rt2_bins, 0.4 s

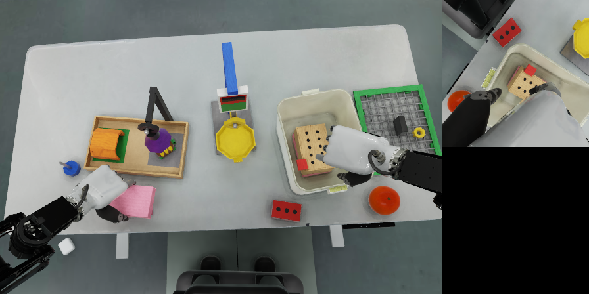R 342 -214 131, 3 14 -99, 75 65 11, 39, tips 31 95 226, 41 153 226, 11 109 168, -6 123 161, -22 138 155. L 281 283 20, -5 -13 -99, 99 -16 -3, 73, tips -56 73 231, -64 169 224, -16 105 170, 1 120 164, 17 134 159. Camera 160 -10 869, 29 5 -96, 1 -100 -5

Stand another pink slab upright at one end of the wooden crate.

0 128 128 128 128 128 128 149 128 128 128 128 128 128 128 128 128 128 128 128 128 128 128 137 78 131 91 133 111 99 128 128 128 128 128 128 128 128 128 128 128 128 128 128 128
